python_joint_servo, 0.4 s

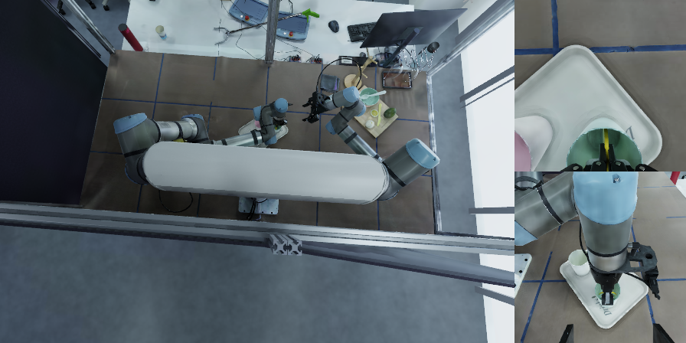R joints 55 -73 103 -40 146 -8, 461 -225 283, -3 65 -76, 100 1 -4, 87. L joints -27 -155 -64 -94 -108 -69, 459 -87 73, 0 0 -100, -2 -100 0, 4. Camera -145 16 1581, 18 1 -98, 6 -100 1
right.servo_j([0.961, -1.273, 1.795, -0.697, 2.549, -0.136])
right.gripper.move(0.087)
left.servo_j([-0.480, -2.714, -1.115, -1.646, -1.888, -1.205])
left.gripper.move(0.004)

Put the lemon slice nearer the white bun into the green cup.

right.gripper.move(0.088)
left.servo_j([-0.479, -2.709, -1.109, -1.653, -1.888, -1.209])
left.gripper.move(0.000)
